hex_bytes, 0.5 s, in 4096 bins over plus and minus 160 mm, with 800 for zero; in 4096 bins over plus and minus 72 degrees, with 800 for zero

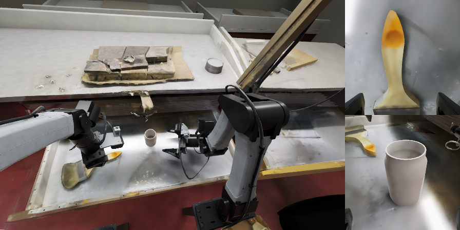R 32 572 264, -96 26 10, 11 1 99, 98. L -228 548 176, -1 100 -2, 49 -2 -87, 70. Camera 629, 8 81 58, 100 -10 0

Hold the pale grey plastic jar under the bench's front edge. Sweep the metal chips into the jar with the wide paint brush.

7C7809A447FC7F880600080C792A1D8007FF82F4C1
